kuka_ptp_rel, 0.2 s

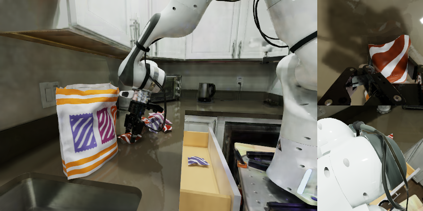R joints 11 27 -16 -123 50 149 -100, 587 -22 21, 17 26 -95, -82 57 1, 57. Camera 237 528 308, 35 -91 -21, -93 -36 1

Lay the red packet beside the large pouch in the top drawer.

PTP_REL {A1 0.28, A2 -1.80, A3 -0.90, A4 -0.85, A5 -1.18, A6 -0.89, A7 0.54}
GRIP(17.3)
